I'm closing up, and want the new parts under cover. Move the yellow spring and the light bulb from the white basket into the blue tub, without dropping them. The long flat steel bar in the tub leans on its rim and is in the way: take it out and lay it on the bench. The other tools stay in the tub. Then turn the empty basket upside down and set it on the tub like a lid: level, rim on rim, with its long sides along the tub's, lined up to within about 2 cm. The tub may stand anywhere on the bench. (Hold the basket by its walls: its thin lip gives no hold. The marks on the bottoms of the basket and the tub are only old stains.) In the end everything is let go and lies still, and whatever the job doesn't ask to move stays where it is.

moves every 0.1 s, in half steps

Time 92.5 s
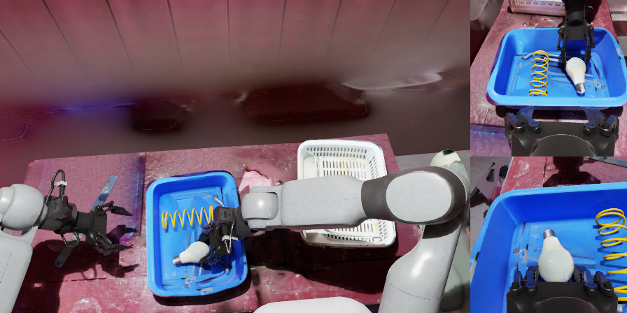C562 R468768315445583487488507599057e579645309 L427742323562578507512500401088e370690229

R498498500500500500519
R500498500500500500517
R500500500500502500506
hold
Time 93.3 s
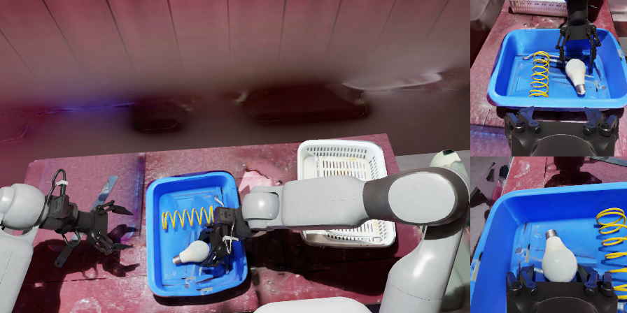C562 R469766315445583487488507599074e581644307 L429742323562578508512500401088e370689230

R537410509 L564500505501504496500
R551386513e586464437 L580502505499504496500
R579390527499508504460e611476427 L594500505499506496500
R600406536497514508460 L602500508499506494500
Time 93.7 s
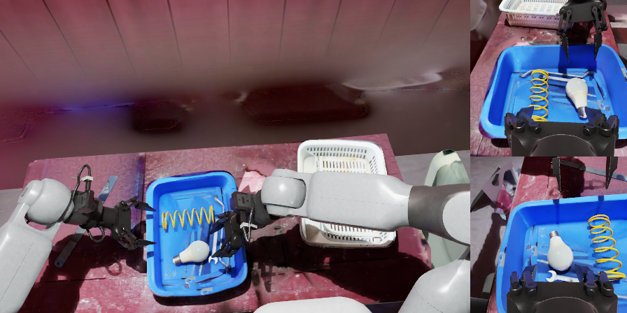C562 R478749315445583486488509599065e594638297 L442741325565576507510500401088e371684235

R625446546493522507460 L606500507499506494500
R632470549491526509460 L604502505499506494500
R639488548489526508466 L604502505499506494500
R637490548489526508480e598538423 L602502506499506494500
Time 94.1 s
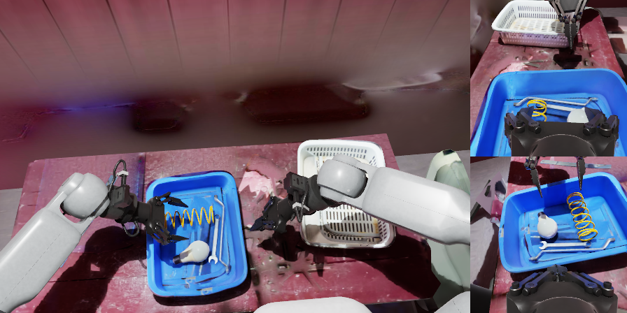C562 R508742324440579490504516599001e619644281 L466741328569572504507500400088e374676248

R636492550489528508500e584538423 L602502506499506494500
R638492552491528509500 L604502507501506494500
R638492550491526509500 L604502509501506494500
R636492550489526508500 L603502513499508494500
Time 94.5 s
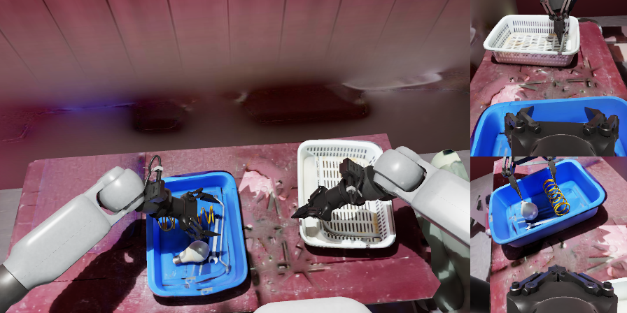C562 R535742333435576494519524595000e633652267 L488741331573569502503500400088e380671262

R636494552489526507500e536528447 L600504522499506494500e539500584
R638494552491526507500e525520455 L596506534501504492500e543508585
R640496550491526507500 L593508543499504492500
R640496550491526507500 L587510553499506494500
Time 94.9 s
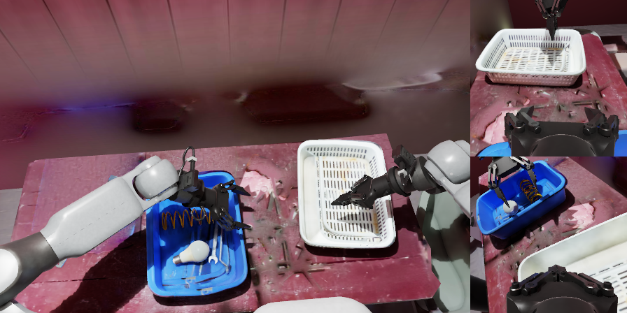C562 R562741341432573499533533588000e639657260 L507742338576565498498499400088e390671279

R640498550491526507500 L584512560501504494500
R641500548491526507500 L582512564501502492500
R642506540489526505500 L574512559501502492500e559530569
R643512532489526505500 L569510558501502494500e556532560
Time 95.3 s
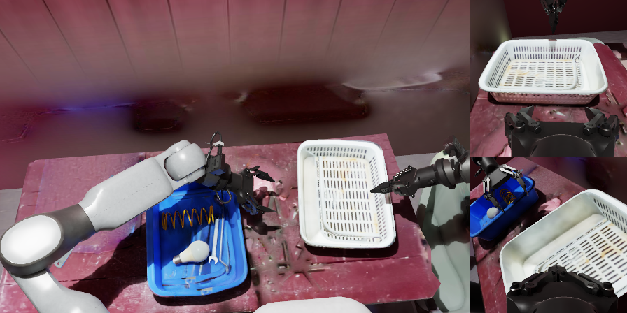C562 R585740349429570505544539581000e641660258 L522744347579562497496500400088e401673293

R626518522489522505500e513536506 L560508549501502494500
R611522516489520505500e513538508 L551506542
R581518512493516505500 L536506533498502498500
R566516507496512501500 L531504527
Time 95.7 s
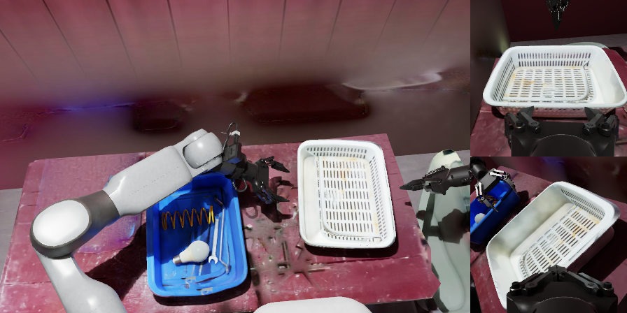C562 R607743353428569510553546571000e643666260 L533745355580560495494500400088e411677302

R534510503498506500500 L516502516
R514506500 L505500505
R502504498
R502504498
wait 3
R496522497 L504524501500500498500
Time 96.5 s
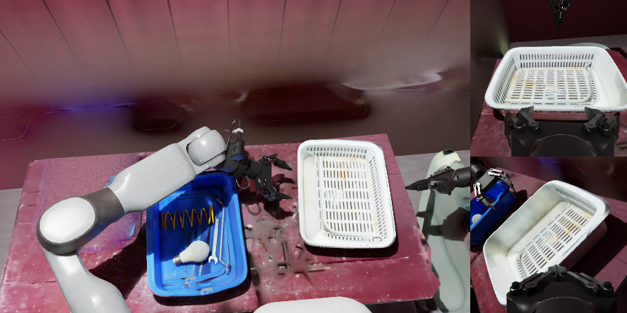C562 R611744353428569511555546570000e643668260 L535746358581559495494500400088e413678303

R490542499 L508546501
R476568497500502502500 L517584496
R466580499 L525604495
R464564497 L527588494
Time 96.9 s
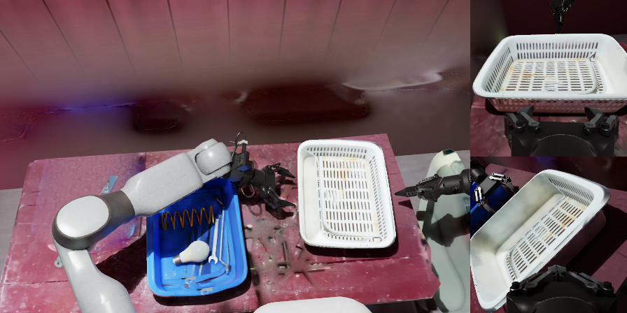C562 R607757353429569512556546569000e645672261 L539761357581558495494500400088e416685306

R468542496e505522507 L525556497
R474526498498496502500e501514508 L522528501
R476520499 L518522499e511522508
R480510501 L518512499e507518505
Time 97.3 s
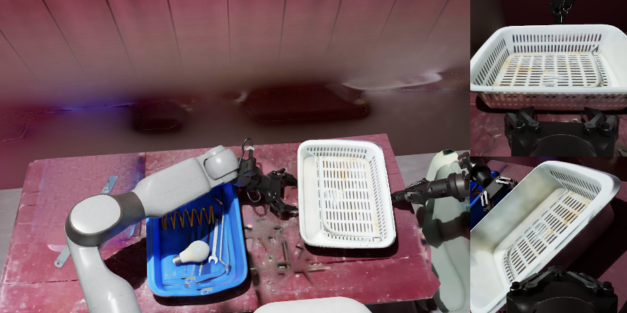C562 R602763353428568510555547569000e645675262 L543768357581559495494500400088e420690309

R482502499 L518502499
R480492499502498502500 L521492495501502496500
R478488499501498504500 L521488491
R474486496501498506500 L526486486501504494500
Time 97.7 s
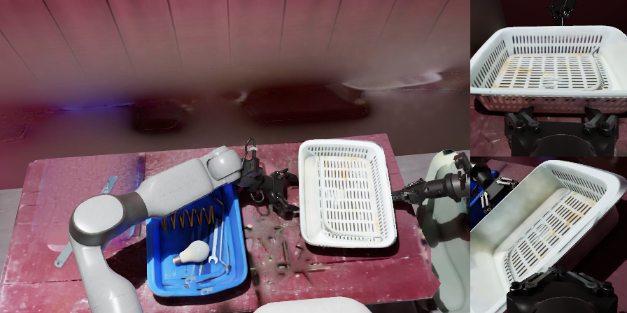C562 R601763353428569511555547569000e645675262 L545768357581558495494500400089e421691309

R467482493501496510500 L533480482501506494500
R469484494501494508500e497494504 L531480482501506494500
R469484494501494508500 L529480482501506494500
R471484492499496508500 L531480480501506494500
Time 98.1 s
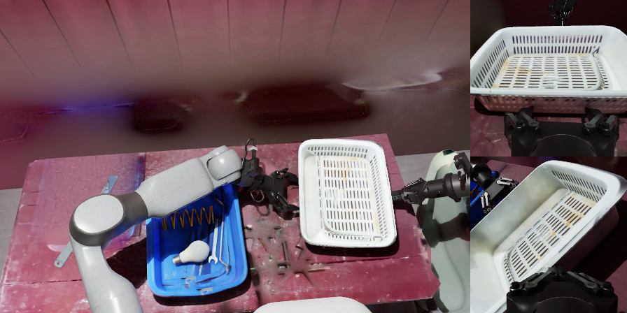C562 R601763354428568511555546570000e645675262 L545768357581558495494500400089e421691309

R471484492499496508500 L531480480501506494500
R471484492499496508500 L531480480501506494500
R471484492499496508500 L531480480501506494500
R471484492499496508500 L531480480501506494500
R471484492501496508500 L531480480501506494500
R467480493501496508500 L527478482501506494500
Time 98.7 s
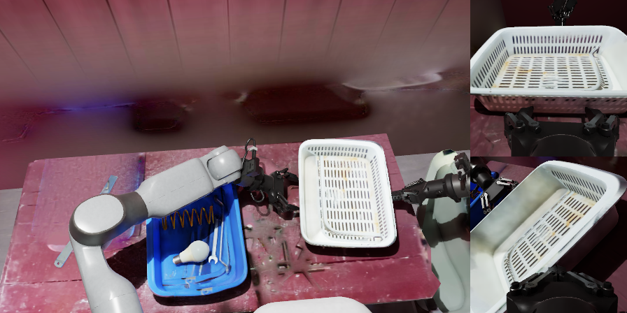C562 R601763354428568511555547569000e645675262 L545768357581558495494500400089e421691309

R460476496501496510500 L521474483501506492500
R447466501502496512500 L510464489501504490500
R439456505504496513500 L499454494502504486500
R426444510508494515500 L486442496504504484500
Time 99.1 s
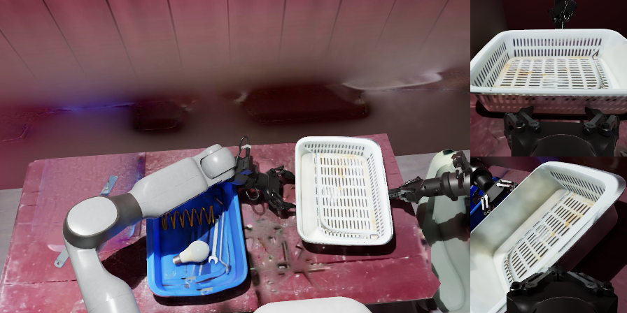C562 R597760355426566513555547569000e645675261 L541764359584555496494501400089e417691307

R417434515510494518500 L476436501506502483500
R407424515514492518500 L465426501510502483500
R403416513516490518500e496484499 L460420500514502484500
R402408506518486517500e494478501 L458412494518502486500
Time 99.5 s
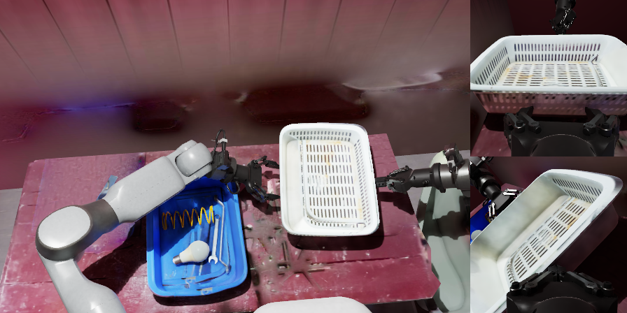C562 R584749360421559517549545574000e645674261 L529753362588548502497509400090e406688300

R405410499518482513500 L461412488520502491500
R408404493523478511500 L462402484525502493500
R408394491525474512500 L462394483531502496500e440476439
R411388487531470510500 L463386479539502497500e441478433
